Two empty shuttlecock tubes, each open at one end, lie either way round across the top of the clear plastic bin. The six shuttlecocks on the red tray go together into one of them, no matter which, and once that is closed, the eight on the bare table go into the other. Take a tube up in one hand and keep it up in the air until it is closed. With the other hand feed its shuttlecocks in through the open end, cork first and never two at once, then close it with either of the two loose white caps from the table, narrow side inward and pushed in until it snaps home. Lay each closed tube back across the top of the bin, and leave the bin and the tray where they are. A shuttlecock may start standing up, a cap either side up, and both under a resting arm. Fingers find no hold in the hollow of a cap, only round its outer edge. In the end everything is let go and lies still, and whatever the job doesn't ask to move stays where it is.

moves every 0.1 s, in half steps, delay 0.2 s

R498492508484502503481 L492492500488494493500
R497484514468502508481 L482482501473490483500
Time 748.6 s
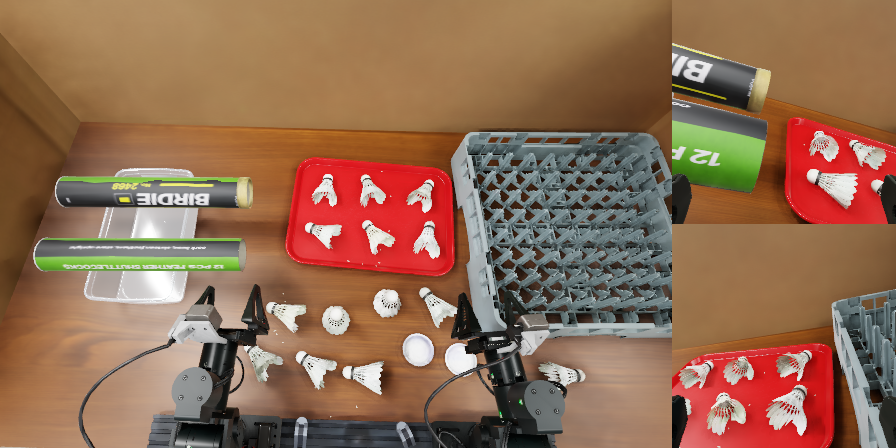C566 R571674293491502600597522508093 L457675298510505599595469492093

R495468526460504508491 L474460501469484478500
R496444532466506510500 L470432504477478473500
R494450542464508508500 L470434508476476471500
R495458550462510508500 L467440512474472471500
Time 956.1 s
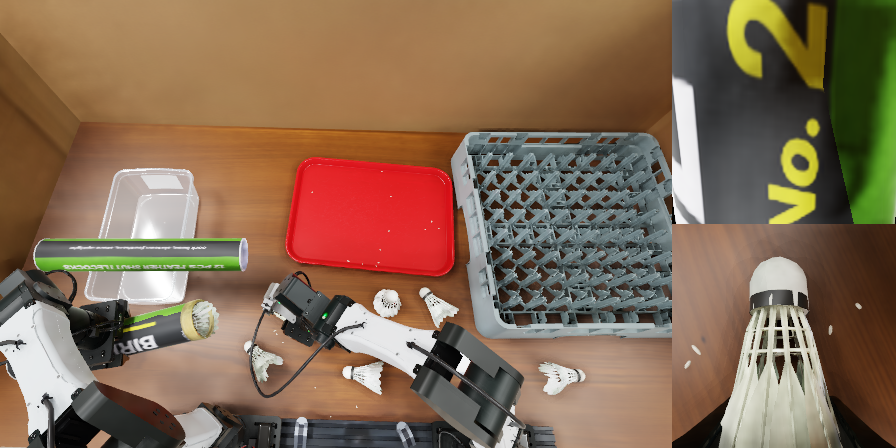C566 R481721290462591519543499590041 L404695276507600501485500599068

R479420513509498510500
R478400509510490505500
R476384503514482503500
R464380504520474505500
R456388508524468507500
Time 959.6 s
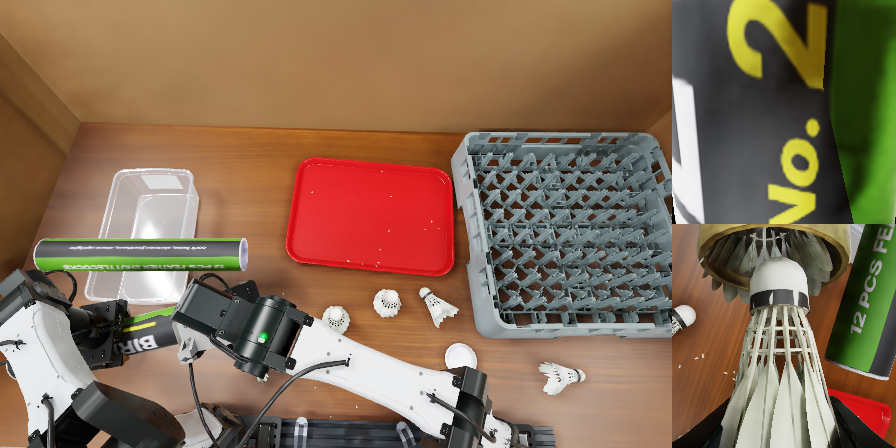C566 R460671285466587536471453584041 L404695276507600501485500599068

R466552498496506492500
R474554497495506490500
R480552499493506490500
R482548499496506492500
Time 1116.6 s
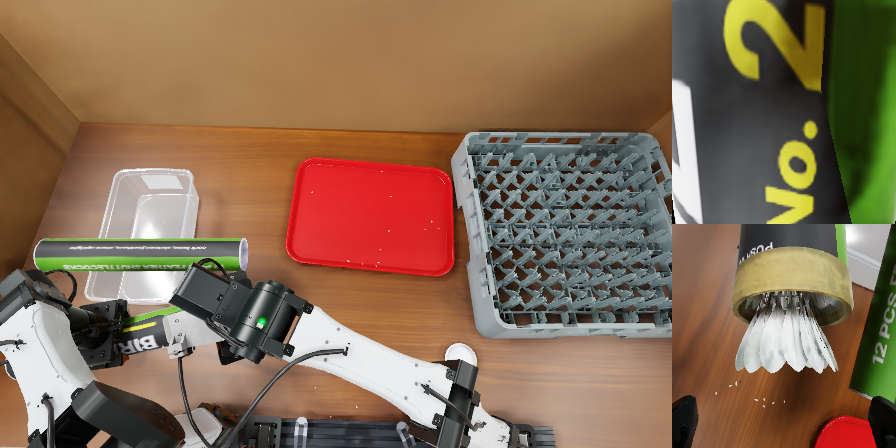C566 R457668281458589519474468591083 L403695276507600501485500599068

hold
R500512508500500502460
R499526514500498504460
R501540514500498502460
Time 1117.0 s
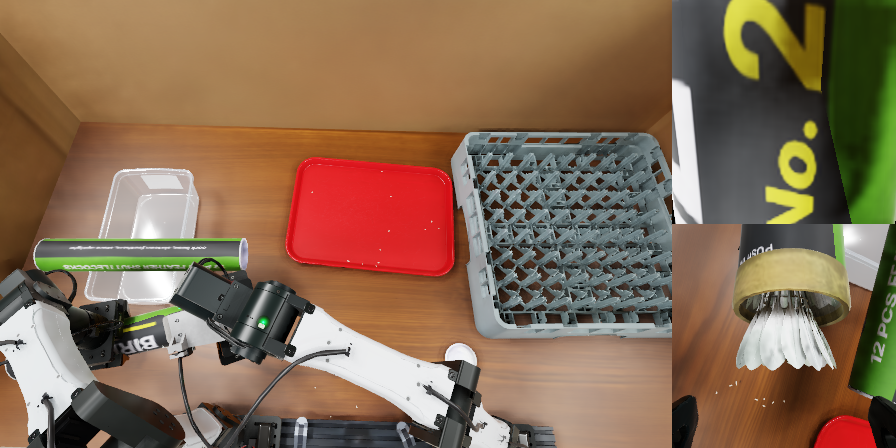C566 R457668281457588519474468591072 L403695276507600501485500599068

R501550510498498498466
R480546501498498498477
R460542494498498498494
R435544489
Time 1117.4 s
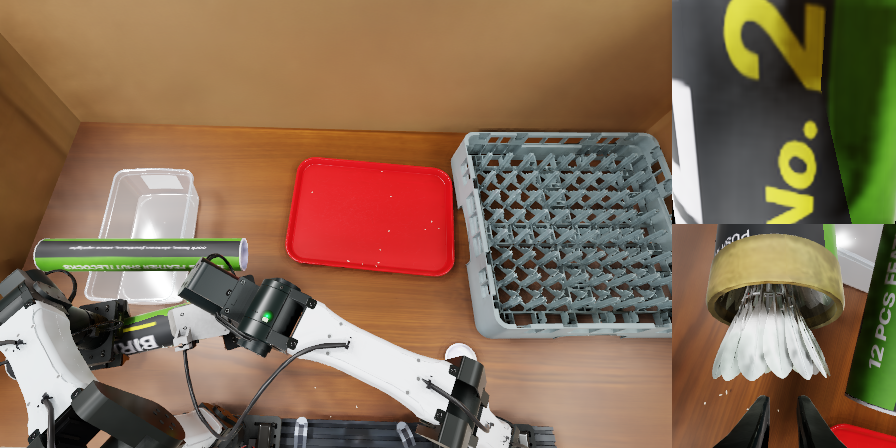C566 R456672284454587520476466591009 L403695276507600501485500599068

R415556486
R433562479496498492500
R457556480498500492500
R477546481496500492500
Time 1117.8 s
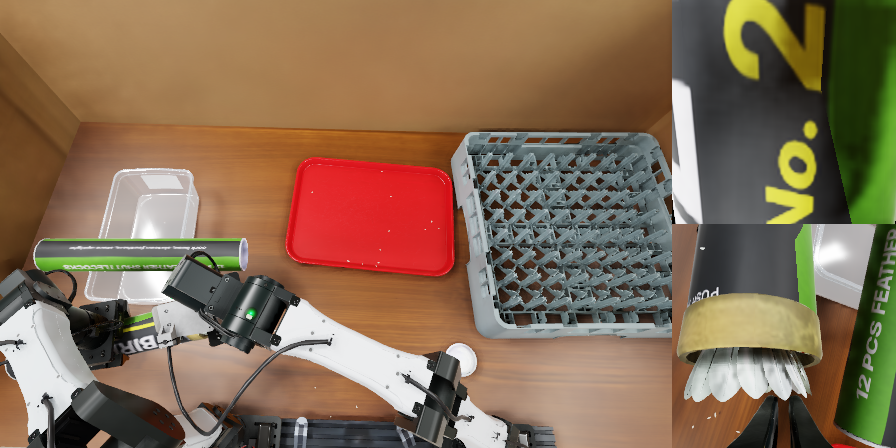C566 R448672285452585520476465591008 L403695276506600501485500599068

R507522478496498494500
R533498476496496496500
R561480477494494500500
R577460482492492506500
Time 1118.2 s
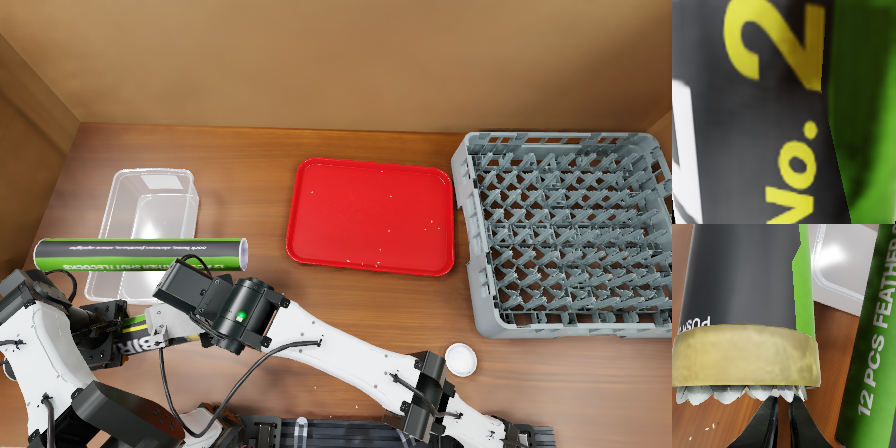C566 R447673285452586521477465591008 L403695275506600500485501599068

R552468491496494508500
R526486499498496504500
R504514494 L498500496
R498530492496496494500 L498500496
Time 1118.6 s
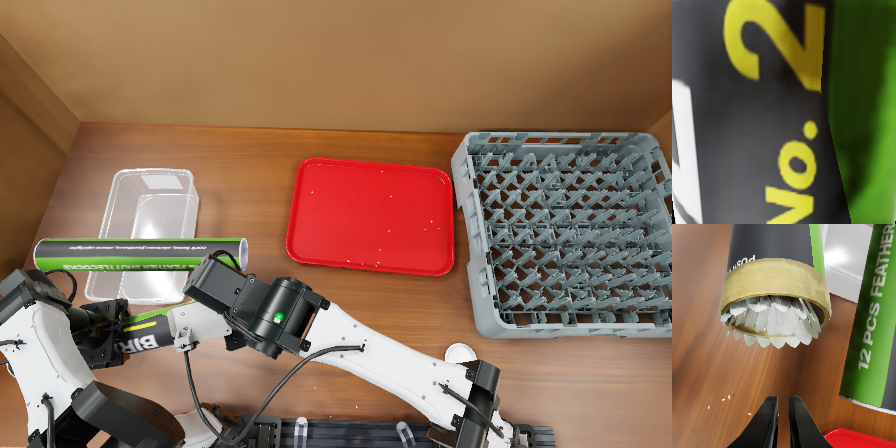C566 R458664283448583518477465591008 L404695276507600502485499599068

R498528494498496494500
R498528494498498494500
R498526496
R496520496
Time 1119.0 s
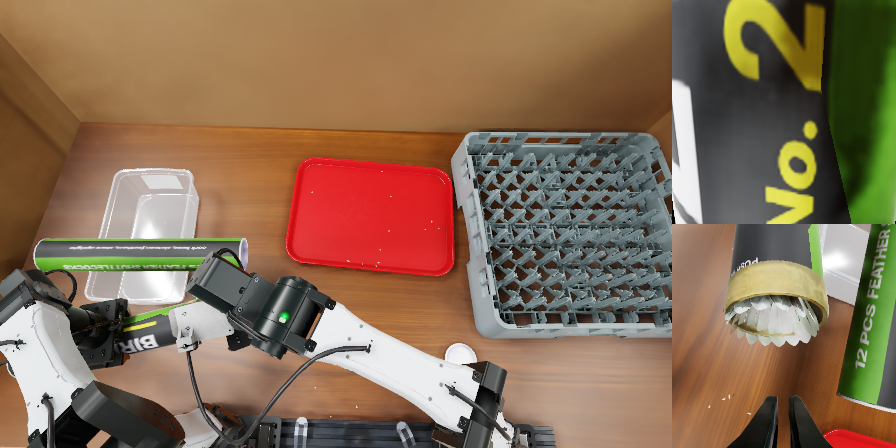C566 R458665282448584517476467591008 L404695276507600502485499599068

R496514498
R496514498
R496514500
R498512500
R498512500
R500506500
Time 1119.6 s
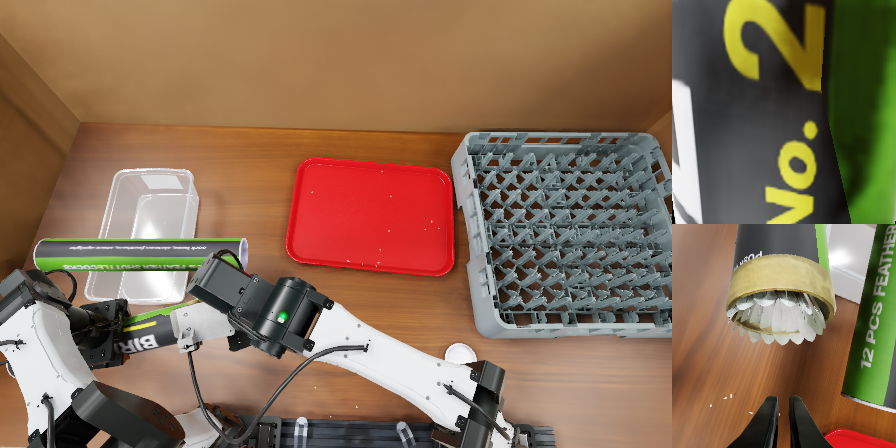C566 R458667282449584517475467591008 L404695276507600502485500599068

hold
hold
hold
R525502517498508498540
R552506531494516496540
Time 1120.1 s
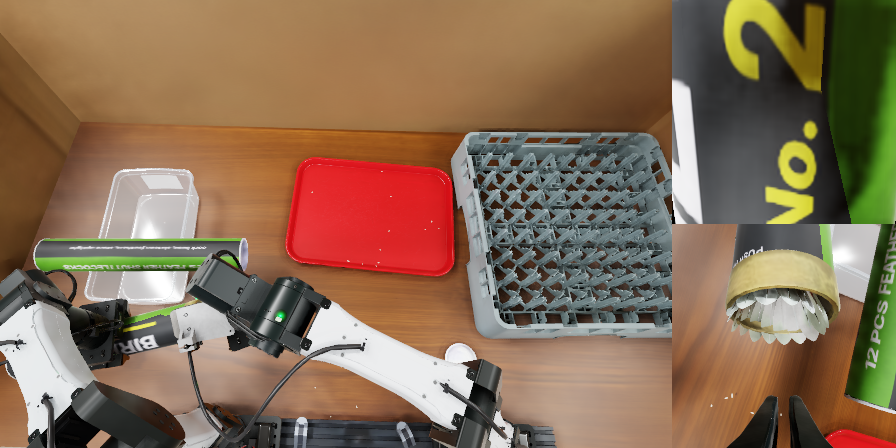C566 R458668282450585516475468591008 L403695276507600501485500599068

R572500544494524494540
R558474541496522502537
R562452537498524506525
R572452530498526506508
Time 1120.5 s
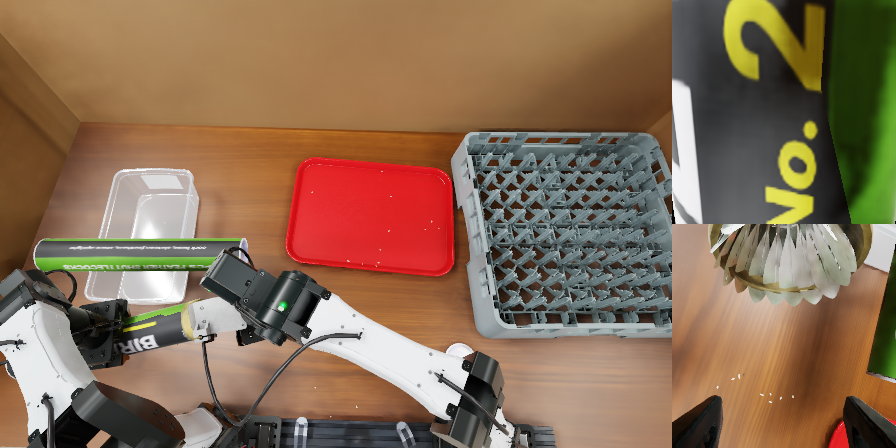C566 R464675286457589515478473594068 L403695276507600501485500599068

R588460536496530502500
R568462531498524504500
R569466526498524502500
R577472524496526500500
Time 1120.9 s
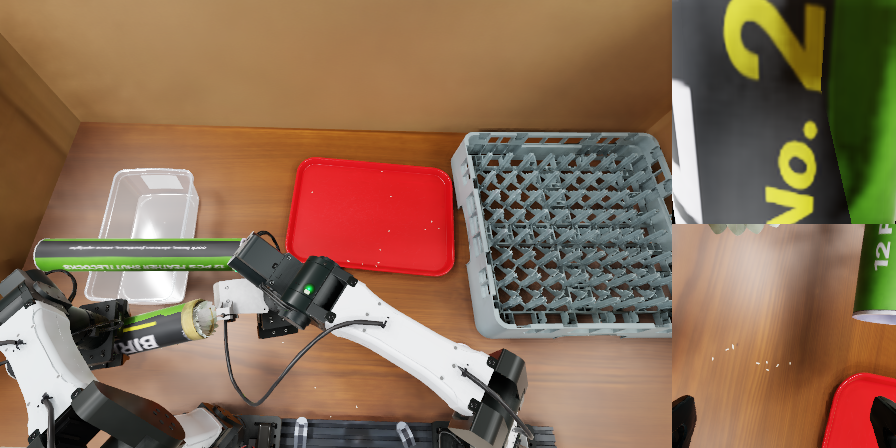C566 R474674291460590517489476596085 L403695276507600501485500599068

R592474527496532500500
R569468524500526504500
R571468518500526502500 L521482511504500498490
R577472516498528502500 L541464522508500496490
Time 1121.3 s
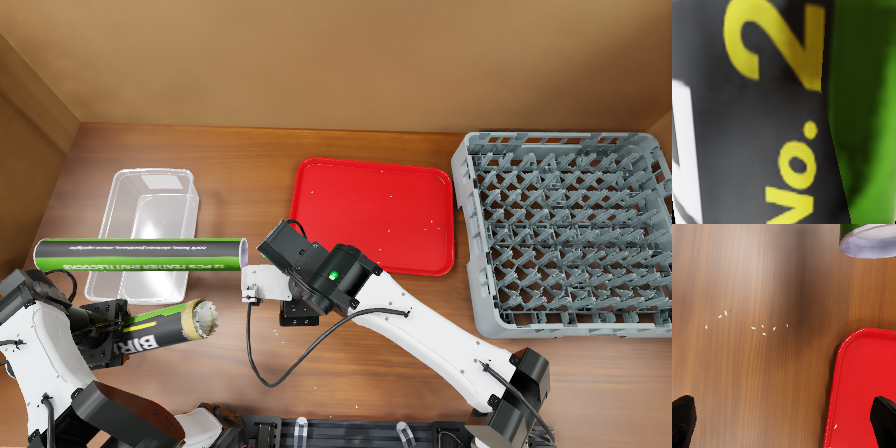C566 R486675296466592519501481598085 L403695276507600501485500599068

R593478519496532500500 L556448531514498493490
R573474516498526502500 L538456532516498497490
R573476510498526500500 L536452534518496495490
R578480504498528500500 L546446534518496493490
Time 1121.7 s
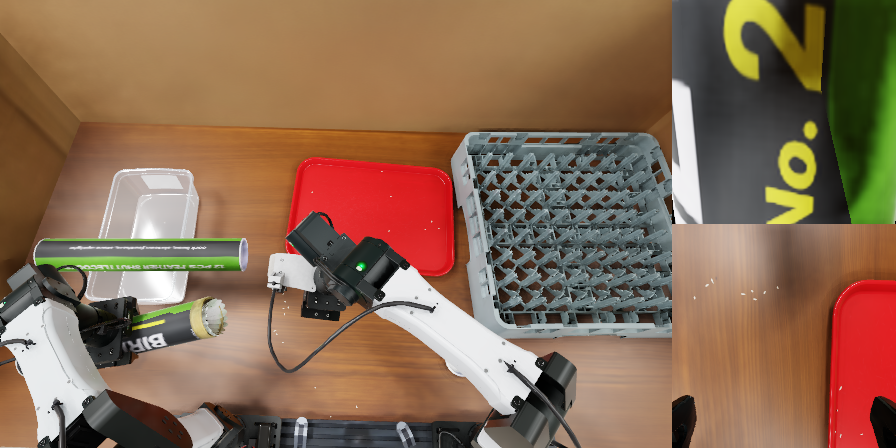C566 R495676298470593519511484598085 L410691277509600501486500599068

R594484505496534498500 L558436537520496491490
R570476506500526500500 L540446534518496495490
R570478502500528500500 L543450528518494493490
R578486496498530500500 L557450521515496489490
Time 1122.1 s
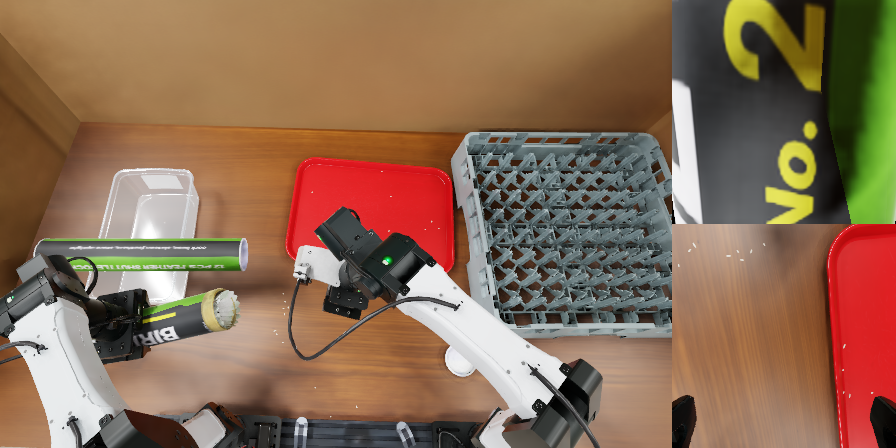C566 R508678299476595519524487596085 L418684280513599507485495599068

R596490495496534498500 L571442518517496485490
R598490493496536498500 L577446516519496483490
R595492487496536498500 L583456514517496481490
R591496483496536498500 L587464510515496479490
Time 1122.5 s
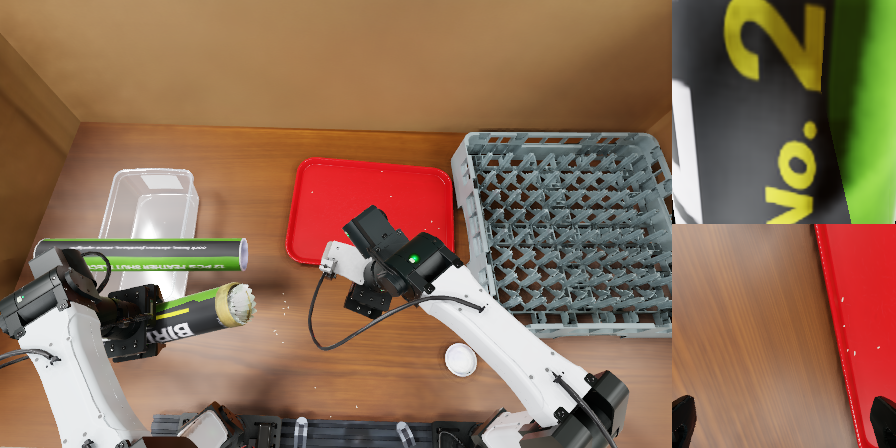C566 R518679298480597517536491593085 L427678280518598510484493598068

R589496479496536498500 L590478501513496475490
R587498475496538498500 L594492493509496472490
R585500474498536496500 L595502487506496470490
R583502470498536496500 L597504485504496468490
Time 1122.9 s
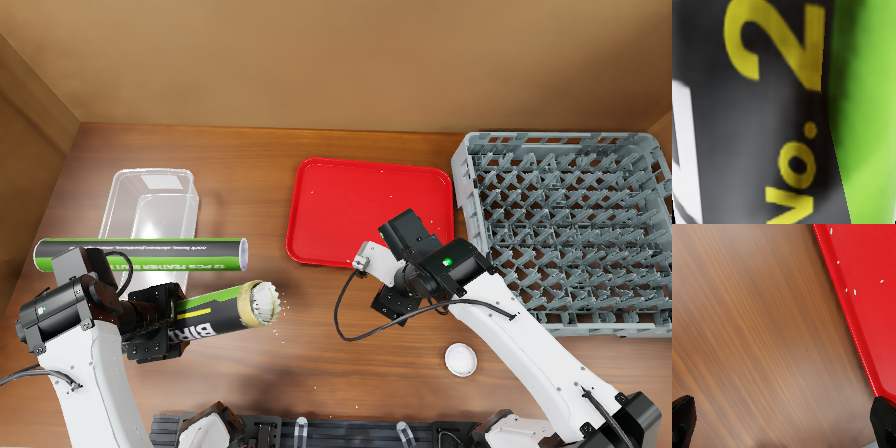C566 R532682295486598515551494586085 L440674280524596517484486598068

R580504468496536496500 L597506485504496468490
R578504466496536496500 L595506487504496468490
R576506462496538496500 L566502497505494476490
R576510456496538496500 L538496502501492482490
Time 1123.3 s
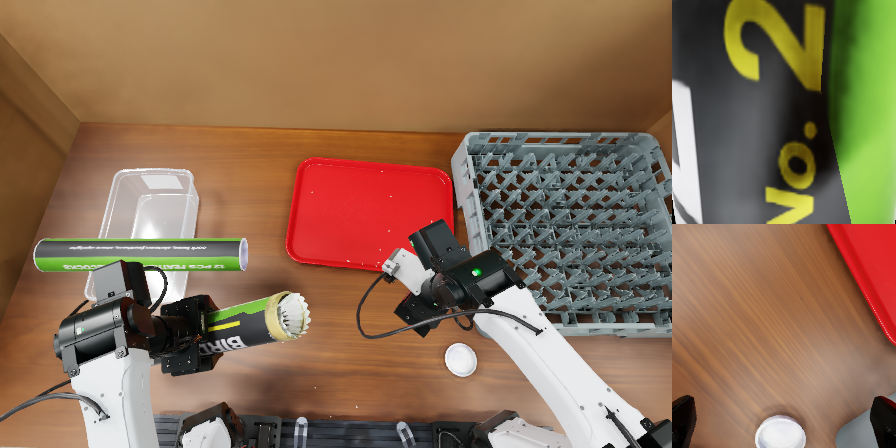C566 R545685290491599512565497576085 L454675276535592518484486598068

R570508456496536496500 L520496507499494486490
R566512453496536496500 L514496507499498490490
R563514449496538496500 L512498507501500490490
R558514451496536496500 L512498507502500492490
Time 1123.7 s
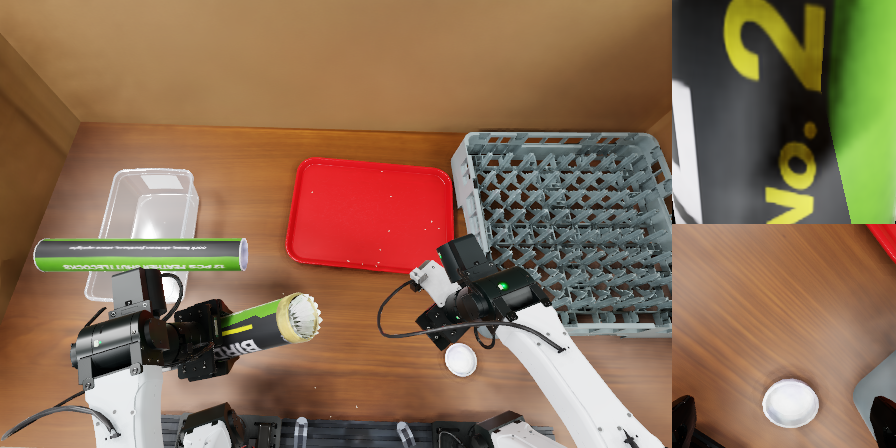C566 R556689283495600507577499564085 L459675275539590520480487597068

R555516449496536496500 L510498505500500492490
R553518447494536494500 L506498504
R549518447494534494500
R536522464498526496500
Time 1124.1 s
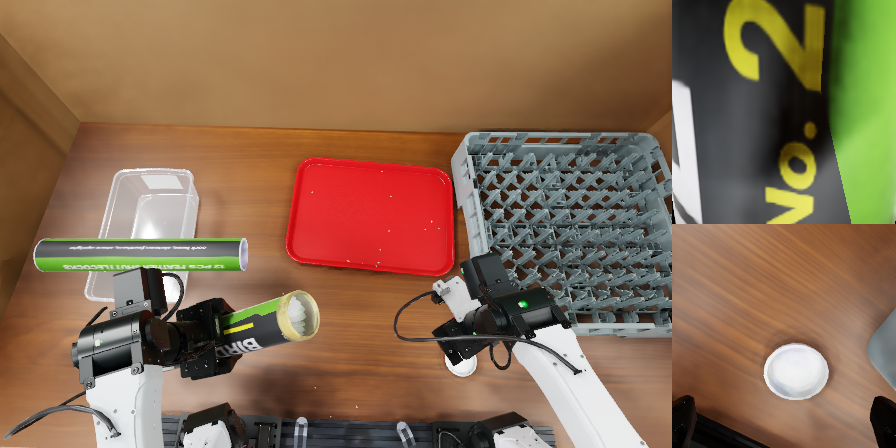C566 R565694273498600502588501548085 L461675276543588521479487597068

R523526477500520496500
R515528485502514498500
R514522493504512498500
R512516495504510498500
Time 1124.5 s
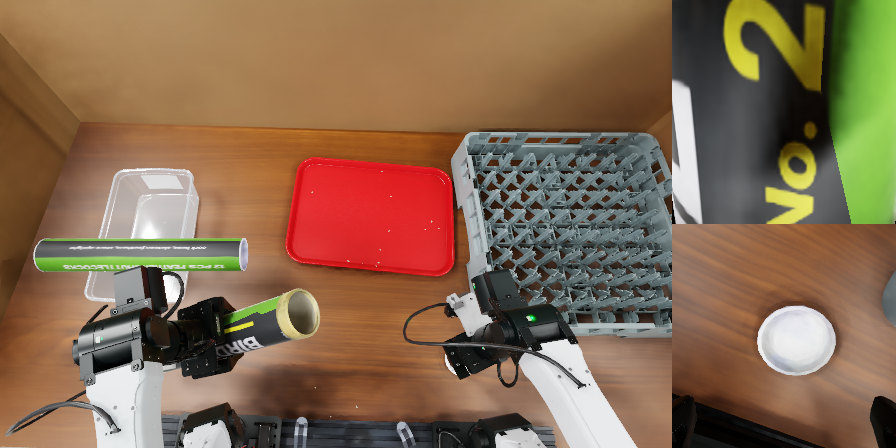C566 R569699268500600498592501540085 L461675276543588521479487597068

R510510497506508498500
R510508497506508498500
R512508497506508498500
R512508499506508498500
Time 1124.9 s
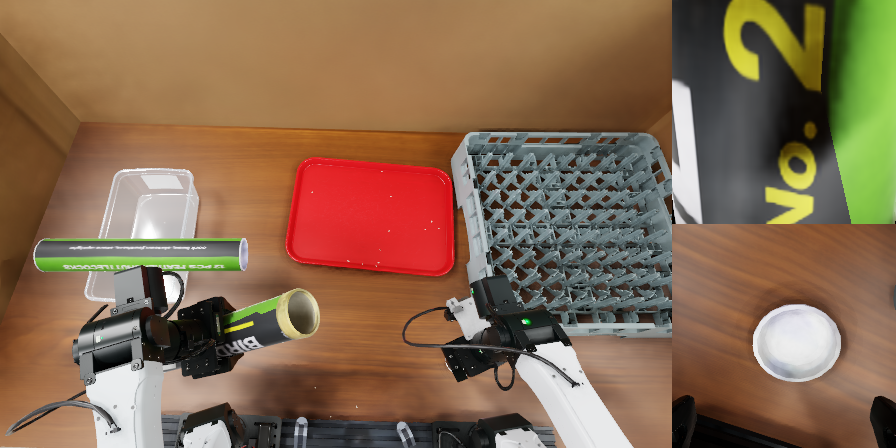C566 R569703267500600497593501537085 L461675276544588521479487597068

R510506499504508498500
R508502502506508498500
R508498504506506498500
R508494504506506498500
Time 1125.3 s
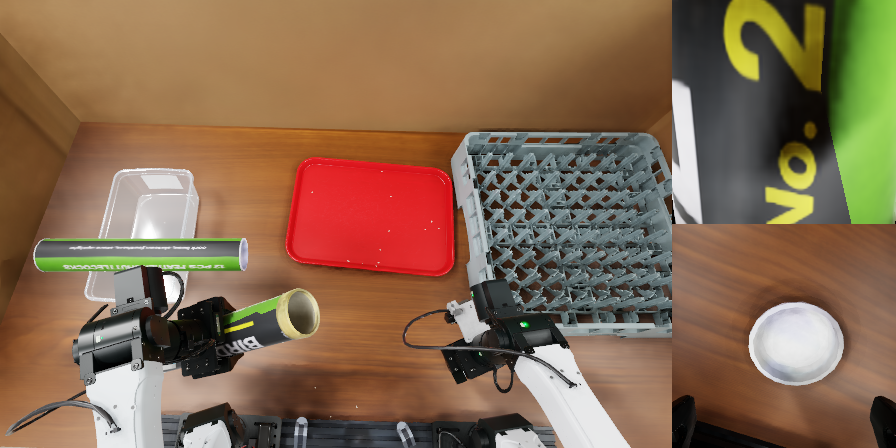C566 R570706266500600497593501536085 L461675276544588521479488597068

R508494504506506498500
R508494504506506498500
R508492504506506498500
R506494504
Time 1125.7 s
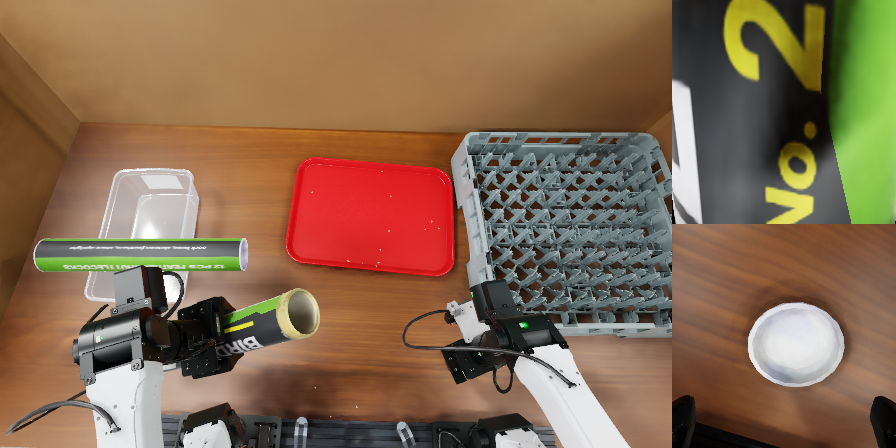C566 R570706266500600497594501535085 L461675276544588521479488597068

R504496502
hold
hold
hold
